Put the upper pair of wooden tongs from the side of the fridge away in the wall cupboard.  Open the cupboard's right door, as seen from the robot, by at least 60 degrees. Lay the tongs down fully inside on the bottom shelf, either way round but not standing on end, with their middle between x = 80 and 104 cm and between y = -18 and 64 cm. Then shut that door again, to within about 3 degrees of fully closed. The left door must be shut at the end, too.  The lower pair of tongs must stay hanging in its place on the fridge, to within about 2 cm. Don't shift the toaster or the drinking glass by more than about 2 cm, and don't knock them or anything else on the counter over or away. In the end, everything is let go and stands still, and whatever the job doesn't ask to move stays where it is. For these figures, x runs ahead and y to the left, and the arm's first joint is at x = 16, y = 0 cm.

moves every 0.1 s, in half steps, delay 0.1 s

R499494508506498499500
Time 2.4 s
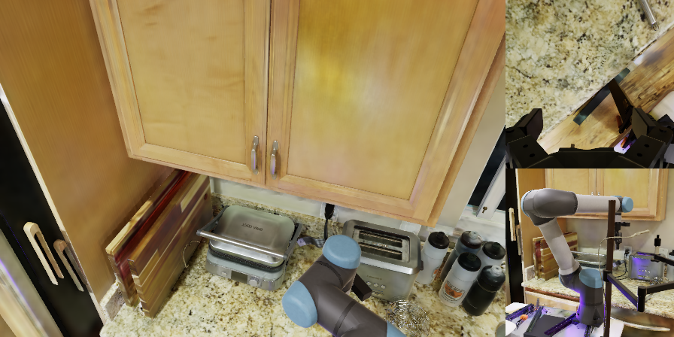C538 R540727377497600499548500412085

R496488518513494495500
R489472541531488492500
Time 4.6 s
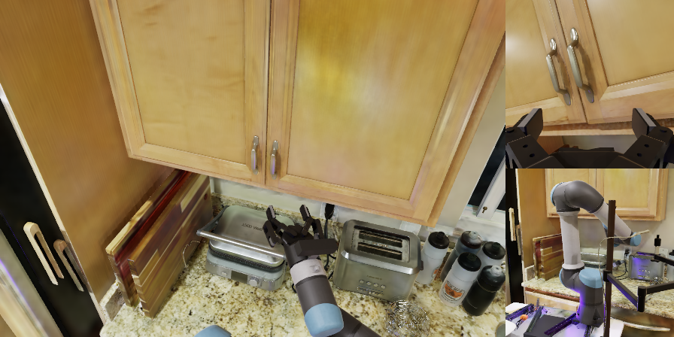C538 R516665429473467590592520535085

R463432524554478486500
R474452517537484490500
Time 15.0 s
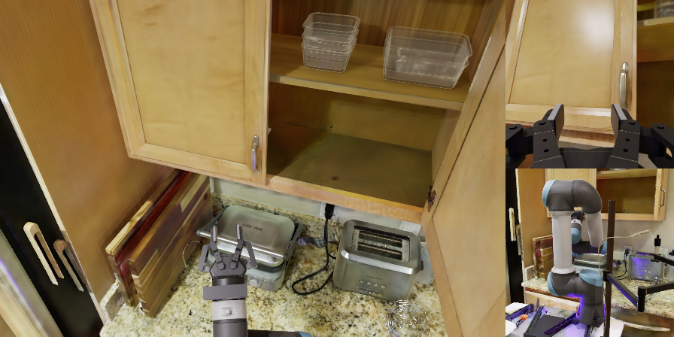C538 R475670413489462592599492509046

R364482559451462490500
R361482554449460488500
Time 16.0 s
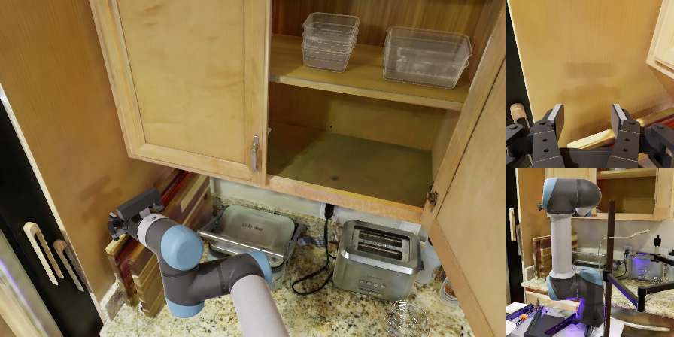C538 R414668421434537566569495572046

R367520430475448469500
R383520434479454471500
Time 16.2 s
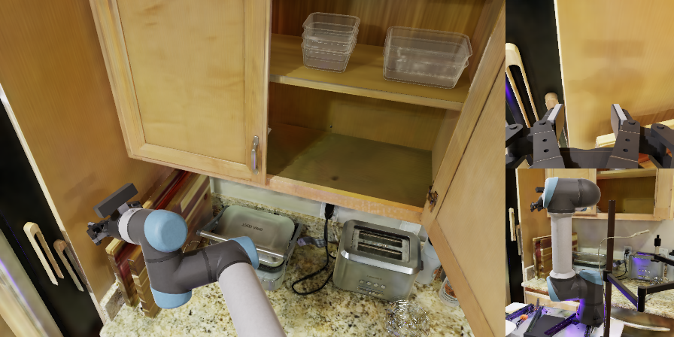C538 R401670415429548551556496583046

R396518442481460476500
R426512461488472484500
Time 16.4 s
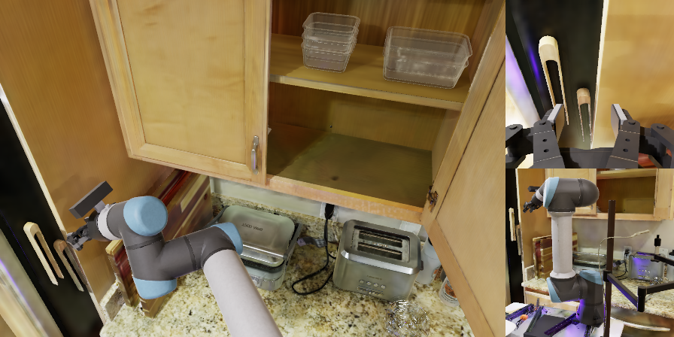C538 R391672409427558537543498590046

R449508472491480489500
R477504487496490496500
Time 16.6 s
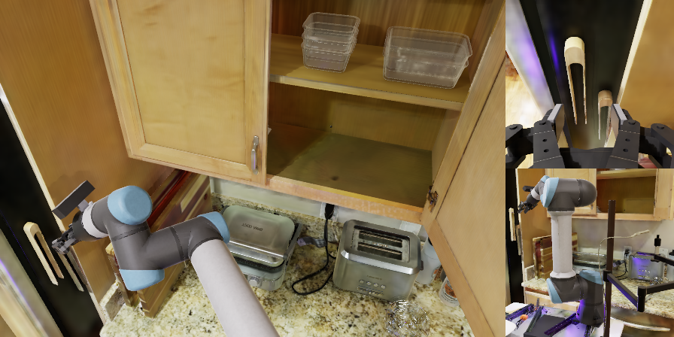C538 R384673405427563527535500594046

R489502493498494498500
R496500500
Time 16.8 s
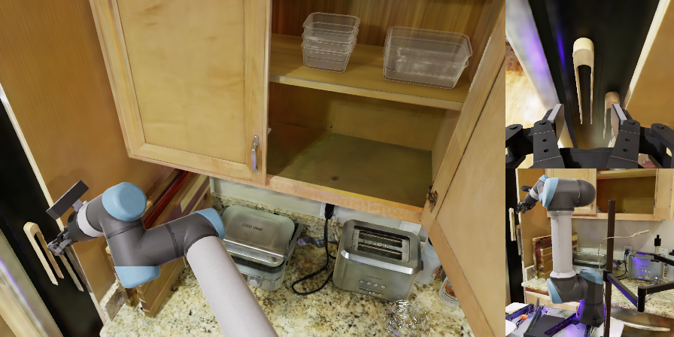C538 R383673405427564525533500595046

hold
hold
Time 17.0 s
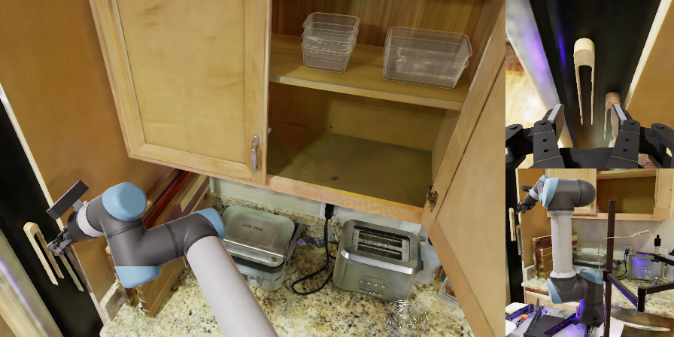C538 R383673405427564525532500595046

hold
R488504503
R477508505
R450518512
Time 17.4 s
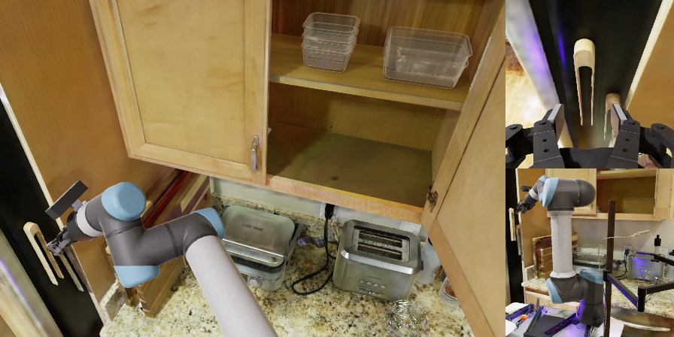C538 R382674405427564525532500595046

R431524518
R431526518500500500495
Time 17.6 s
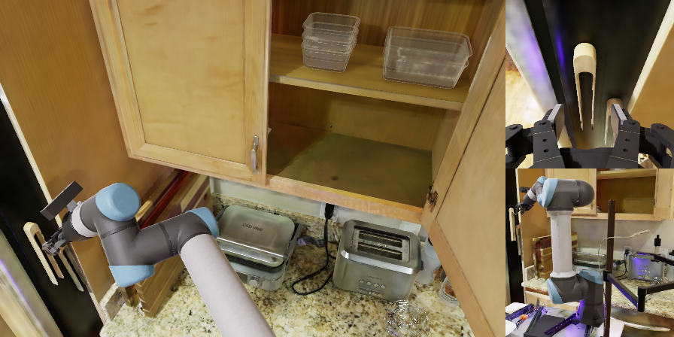C538 R375676407427564524532500595046

R446522516500500500495
R462514512500500500492
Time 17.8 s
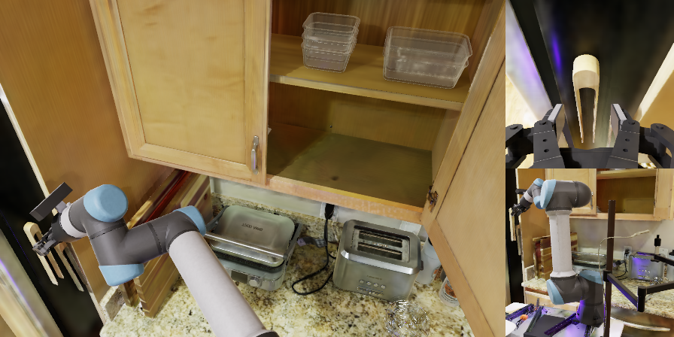C538 R370678408427564524532500595041

R469510510
R483504506500502500460
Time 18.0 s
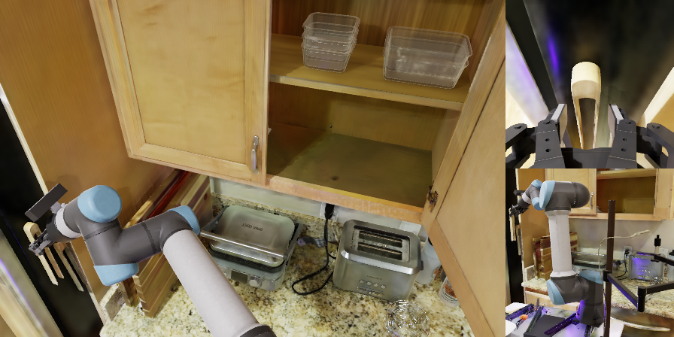C538 R367679409427564524532500595037

R494502501500502500462
R502498498500500500464
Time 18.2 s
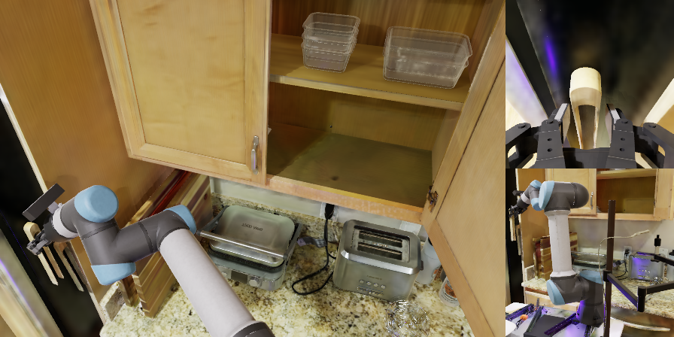C538 R367679410428564525533500594022

R506496497500500500478
R506496499500500500477
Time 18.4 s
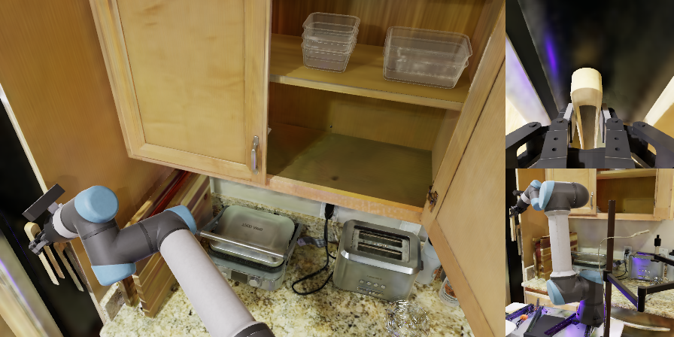C538 R367679409428564524532500595023

R508496499500500500477
R515496496
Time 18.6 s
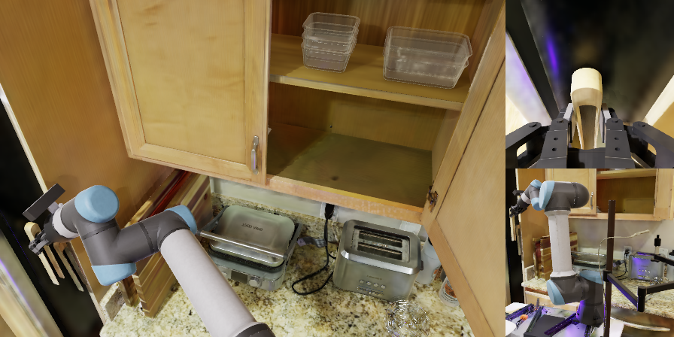C538 R367679409428564524532500595023

R521494492
R539488490
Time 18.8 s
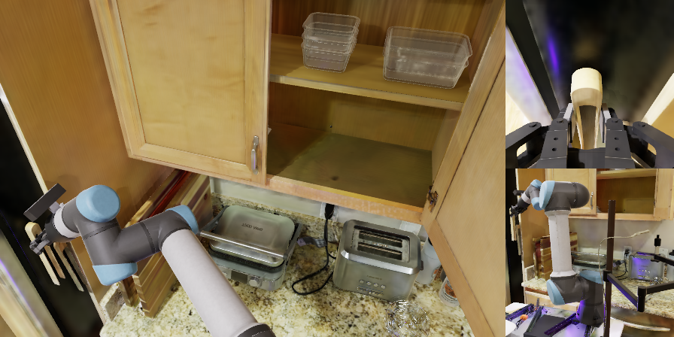C538 R369679408427564524532500595023

R554486488
R552486490
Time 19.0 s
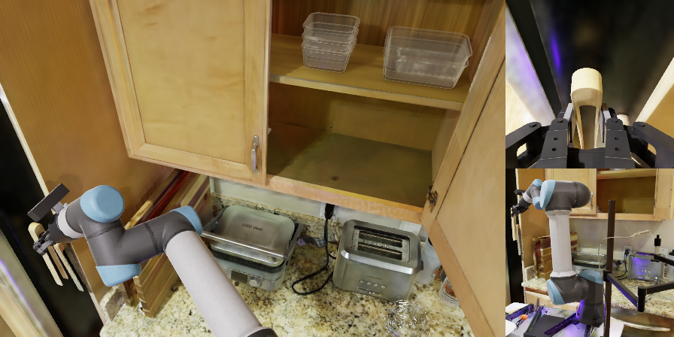C538 R372678408427564524532500595023

R537490492
R518494498
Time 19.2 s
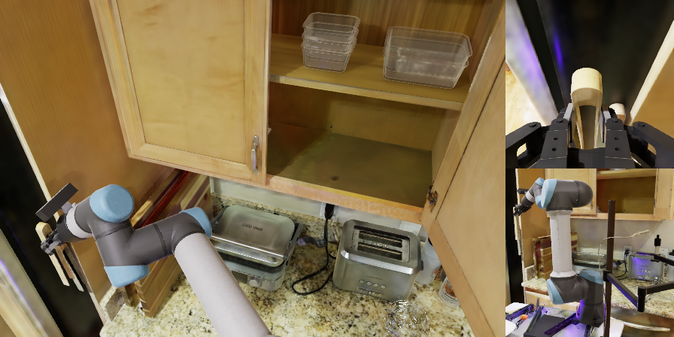C538 R376677407427564524532500595023

R508498499
hold
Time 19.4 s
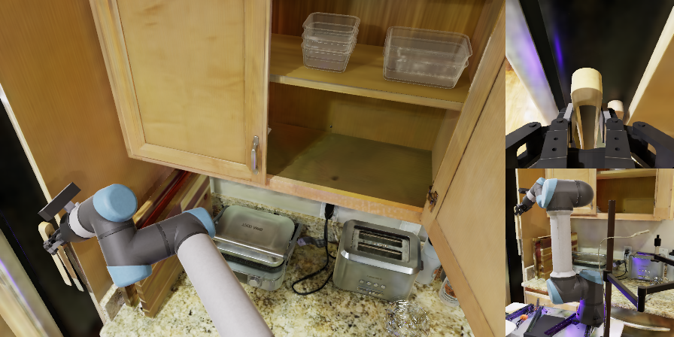C538 R377676407427564524532500595023

hold
R515496506502498496490
R527494509503496492490
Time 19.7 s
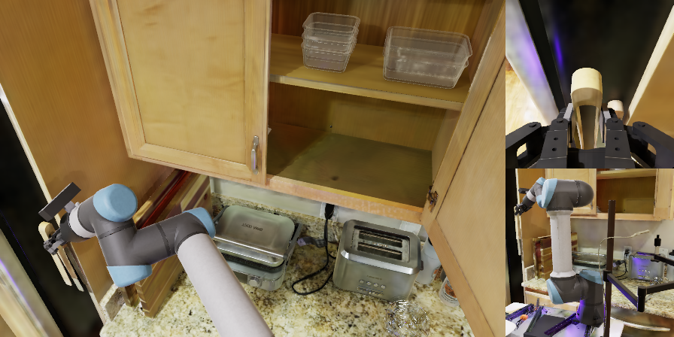C538 R378676407428565524532500595023

R560488523508488481490
R585482534511482471490
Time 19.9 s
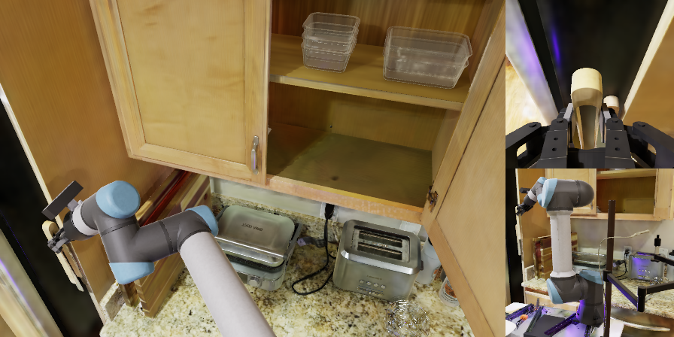C538 R381676408429567523530498595023

R617474548517474462490
R629470551517472458490
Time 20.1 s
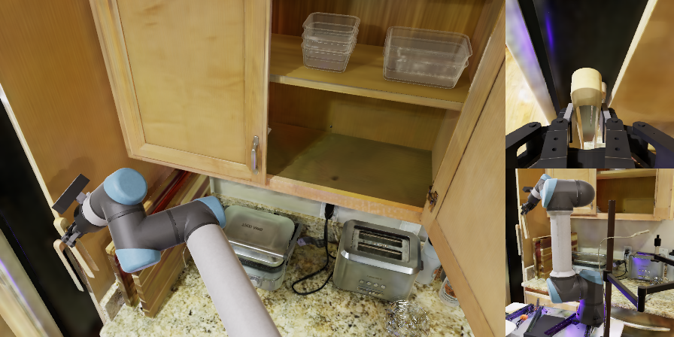C538 R389675411435573521523492597023

R639468554517470456490
R639470554517470454490
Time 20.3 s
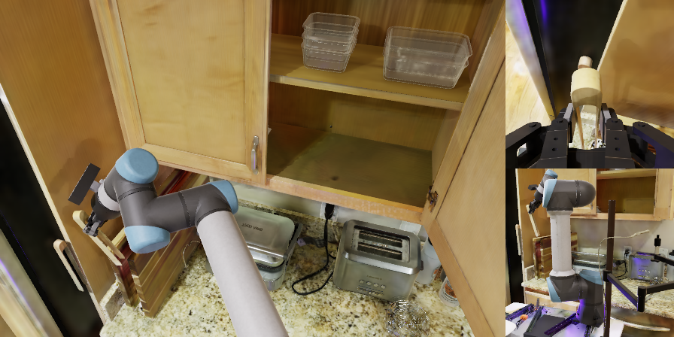C538 R404671417446582520509483598023

R643474551518468452490
R644476543518468452490
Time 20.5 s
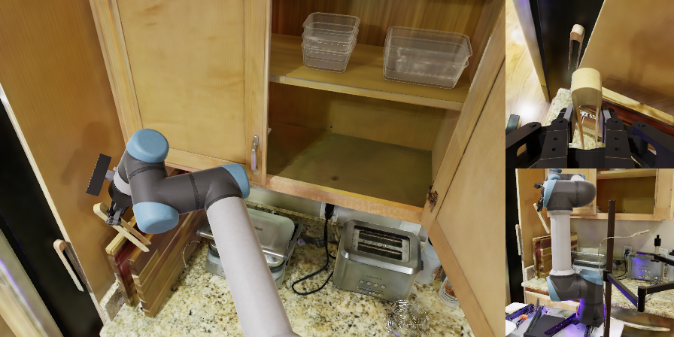C538 R414669420454587519499478598023

R649480531518466452490
R650482524518466452490
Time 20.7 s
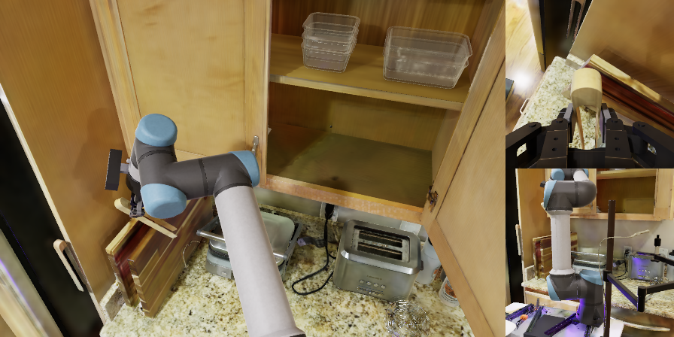C538 R427667424466592520485474595023

R652486510518466450490
R651484499520468450490
